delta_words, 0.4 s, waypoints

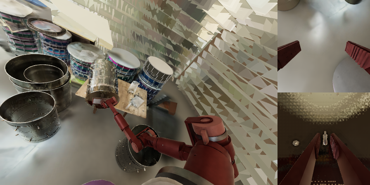R -42 824 650, -18 67 72, 97 1 24, 20. L -371 961 -211, -21 94 28, 74 -3 67, 92. Base. Head -48 55. Camera 854, 30 63 71, 90 -43 0

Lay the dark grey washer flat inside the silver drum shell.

R right 1 up 9 near 5 tipaway 0 open 5 L right 0 tipaway 0 B500500500 E501500
